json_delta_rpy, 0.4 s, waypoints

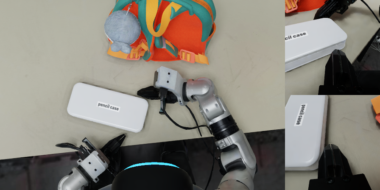R 272 14 18, 4 91 -42, 98 -12 -15, 0. L 154 64 28, 69 -69 -22, -71 -70 -3, 0. Camera 115 10 914, 17 0 -99, 1 -100 0

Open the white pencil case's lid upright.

{"right": {"position": {"x": 5.5, "y": -0.8, "z": 5.0}, "rotation": {"roll": 0.4, "pitch": -1.3, "yaw": -0.7}}, "left": {"position": {"x": -4.3, "y": -6.5, "z": -2.9}, "rotation": {"roll": -0.6, "pitch": 1.1, "yaw": 0.2}}}
